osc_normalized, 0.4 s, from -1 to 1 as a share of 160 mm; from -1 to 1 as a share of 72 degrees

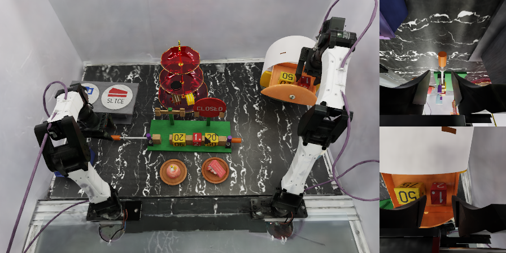R 426 -432 234, 41 -14 -90, -32 -95 0, 59. L 294 344 81, -2 -11 -99, 100 -4 -1, 45. Camera -189 3 940, 51 1 -86, -1 -100 -2

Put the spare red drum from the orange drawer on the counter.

[-0.001, 0.001, -0.047, 0.005, -0.002, 0.000, -0.26, 0.000, 0.000, 0.000, 0.000, 0.000, 0.000, 0.07]
